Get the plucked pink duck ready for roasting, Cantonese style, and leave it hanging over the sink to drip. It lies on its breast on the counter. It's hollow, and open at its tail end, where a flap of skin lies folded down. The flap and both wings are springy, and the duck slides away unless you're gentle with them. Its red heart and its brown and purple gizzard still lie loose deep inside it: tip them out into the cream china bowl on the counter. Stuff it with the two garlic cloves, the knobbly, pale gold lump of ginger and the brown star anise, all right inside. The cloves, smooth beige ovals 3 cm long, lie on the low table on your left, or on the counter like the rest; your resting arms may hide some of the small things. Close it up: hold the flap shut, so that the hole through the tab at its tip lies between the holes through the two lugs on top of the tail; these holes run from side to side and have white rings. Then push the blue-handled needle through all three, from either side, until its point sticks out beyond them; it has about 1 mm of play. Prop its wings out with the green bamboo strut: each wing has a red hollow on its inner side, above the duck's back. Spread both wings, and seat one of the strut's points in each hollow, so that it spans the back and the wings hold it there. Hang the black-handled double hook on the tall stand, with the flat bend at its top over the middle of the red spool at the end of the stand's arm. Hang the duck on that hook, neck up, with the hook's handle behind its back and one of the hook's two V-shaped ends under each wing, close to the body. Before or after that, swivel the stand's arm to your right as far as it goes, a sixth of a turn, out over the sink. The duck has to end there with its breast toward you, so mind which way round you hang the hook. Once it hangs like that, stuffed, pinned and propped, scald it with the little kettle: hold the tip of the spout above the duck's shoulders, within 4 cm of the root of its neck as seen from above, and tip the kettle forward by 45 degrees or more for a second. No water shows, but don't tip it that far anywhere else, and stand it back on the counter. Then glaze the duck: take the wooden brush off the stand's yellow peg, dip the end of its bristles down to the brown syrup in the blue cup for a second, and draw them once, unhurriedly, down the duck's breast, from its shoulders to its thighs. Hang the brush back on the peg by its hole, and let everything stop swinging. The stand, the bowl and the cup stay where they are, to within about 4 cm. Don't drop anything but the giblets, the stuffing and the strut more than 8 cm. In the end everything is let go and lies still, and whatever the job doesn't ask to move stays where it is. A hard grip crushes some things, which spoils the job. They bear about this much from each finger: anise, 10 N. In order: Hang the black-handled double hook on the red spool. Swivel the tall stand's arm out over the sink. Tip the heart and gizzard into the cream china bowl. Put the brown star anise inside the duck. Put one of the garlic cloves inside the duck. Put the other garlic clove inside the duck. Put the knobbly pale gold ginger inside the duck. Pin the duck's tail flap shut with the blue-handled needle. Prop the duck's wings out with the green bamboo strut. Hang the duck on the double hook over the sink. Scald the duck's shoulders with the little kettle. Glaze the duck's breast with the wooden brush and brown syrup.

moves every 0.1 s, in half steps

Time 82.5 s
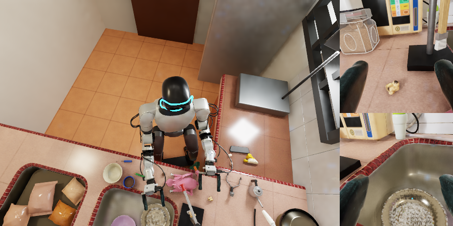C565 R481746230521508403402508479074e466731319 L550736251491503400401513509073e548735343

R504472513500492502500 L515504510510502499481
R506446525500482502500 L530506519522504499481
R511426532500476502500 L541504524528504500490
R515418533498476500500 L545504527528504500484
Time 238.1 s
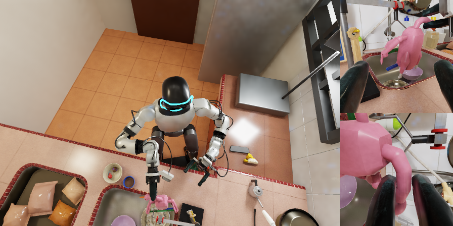C565 R482707242507525403493404475016e445696299 L525719264434488426425499567072e573720340

hold
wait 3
R501494494498506500490
R502488486498510500490
R501490478498518500490
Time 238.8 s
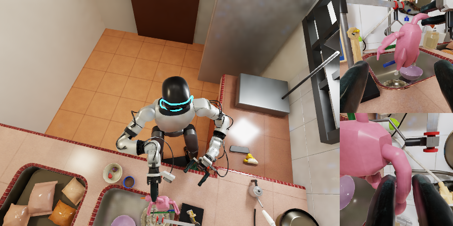C565 R484704240504523403491403477016e447696297 L525719264434488426425499567072e573720340

R496500473502524500490
R494506471504526503490
R492502471502526502490
R493496481497520504490e533528493
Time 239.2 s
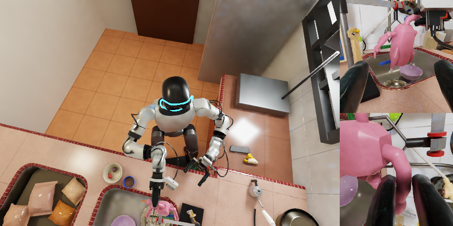C565 R485705236493526404487404475016e454698294 L525719264434488426425499567072e573720340

R486494484495512505490
R486502484499506504490
R496508483
R498506484
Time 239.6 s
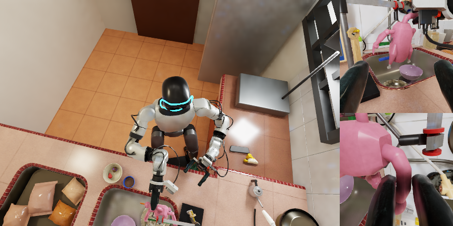C565 R483704233489524404487403477016e457700294 L525719264434488426425499567072e573720340

R496506483
R498510484
R499510490
R501510496
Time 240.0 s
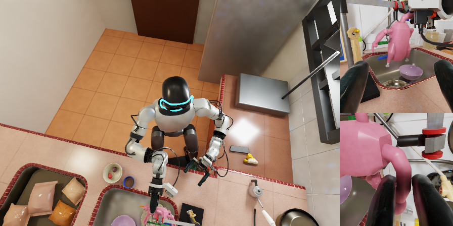C565 R483704230488524404487403478016e457701294 L525719264434488426425499567072e573720340

R500508498
R500508500
R500508500
R502508500
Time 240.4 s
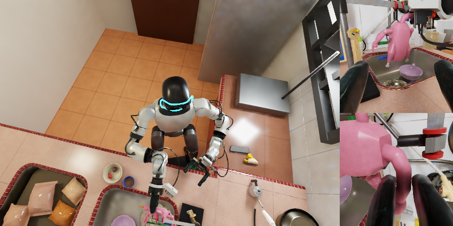C565 R483704230489524404487403477016e457701294 L525719264434488426425499567072e573720340

R502508500
R502506500
R500504500
hold
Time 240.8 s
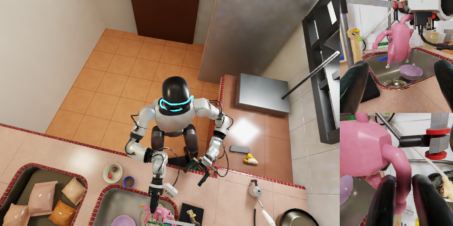C565 R483705230489525404487404477016e457701294 L525719264434488426425499567072e573720340

hold
hold
hold
R498506498504500501490
R498512498508500499490
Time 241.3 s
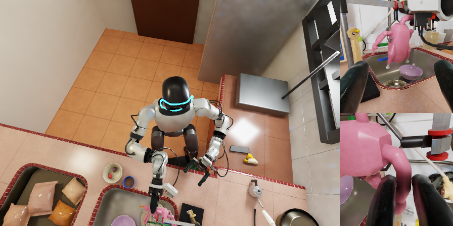C565 R483706230489526404488404476016e457701294 L525719264434488426425499567072e573720340

R497516495510500499490
R497514493510500498490
R497510491509500497490
R497510491509500497490
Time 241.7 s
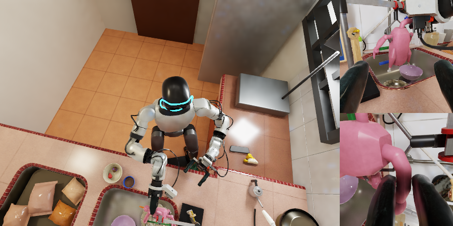C565 R482708229489531405488405471016e457701294 L525719264434488426425499567072e573720340

R501508492509500495490
R501508494509500495490
R503504496507500497490
Re506508501
